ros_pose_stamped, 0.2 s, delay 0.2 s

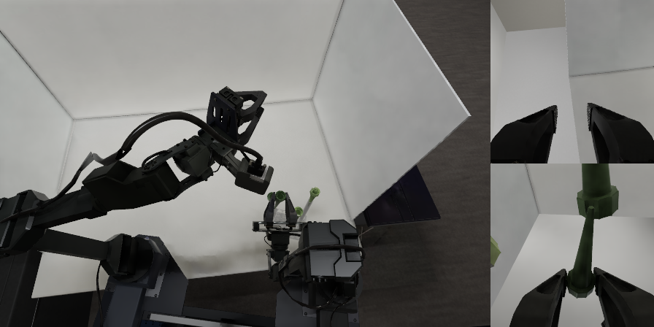R 188 -110 287, 92 7 38, -10 99 4, 26. L 209 -25 635, 80 -60 -9, -2 12 -99, 29. Camera -107 -23 990, 48 3 -87, 9 -100 2
right_pose: {position: {x: 0.1876, y: -0.1097, z: 0.2867}, orientation: {x: -0.008, y: 0.556, z: 0.052, w: 0.830}}
right_gripper: {position: 0.0262}
left_pose: {position: {x: 0.2091, y: -0.0247, z: 0.6353}, orientation: {x: -0.303, y: 0.674, z: -0.589, w: 0.328}}
left_gripper: {position: 0.0294}

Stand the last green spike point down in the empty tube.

right_pose: {position: {x: 0.1890, y: -0.1107, z: 0.2663}, orientation: {x: -0.026, y: 0.543, z: 0.041, w: 0.838}}
right_gripper: {position: 0.0000}
left_pose: {position: {x: 0.2089, y: -0.0245, z: 0.6353}, orientation: {x: -0.303, y: 0.674, z: -0.589, w: 0.327}}
left_gripper: {position: 0.0297}
